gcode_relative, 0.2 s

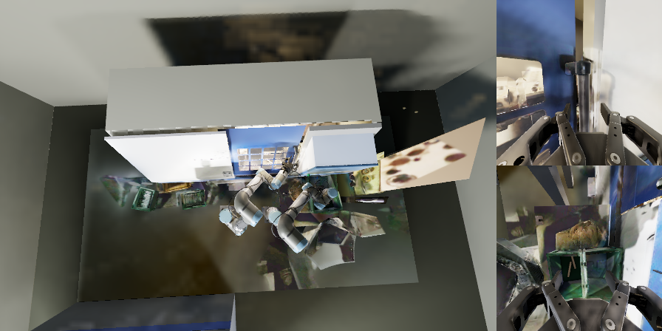R 208 -622 404, -1 1 -100, 100 6 -1, 87. L 503 -369 557, 76 -59 -27, -54 -81 22, 63. Camera 162 34 2226, 16 0 -99, 2 -100 0

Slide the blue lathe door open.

T1 G91 G1 X-0.5 Y-0.2 Z-1.0
T2 G91 G1 X8.1 Y-6.2 Z-2.9 A0.0 B0.0 C0.0 S27.3
